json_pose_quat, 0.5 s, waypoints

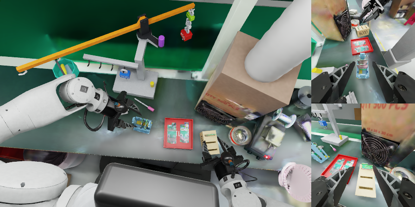R 228 -188 116, 77 31 -56, 37 -93 0, 56. L 249 105 137, -6 -70 -71, -100 8 1, 52. Camera 107 6 907, 27 5 -96, 20 -98 0
{"right": {"position": [0.228, -0.188, 0.116], "rotation": [0.089, -0.868, -0.168, -0.460], "gripper": 0.056}, "left": {"position": [0.249, 0.105, 0.137], "rotation": [0.284, 0.629, -0.677, 0.255], "gripper": 0.052}}

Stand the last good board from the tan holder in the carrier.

{"right": {"position": [0.226, -0.199, 0.102], "rotation": [0.067, -0.876, -0.129, -0.459]}, "left": {"position": [0.251, 0.108, 0.141], "rotation": [0.280, 0.631, -0.677, 0.254], "gripper": 0.053}}
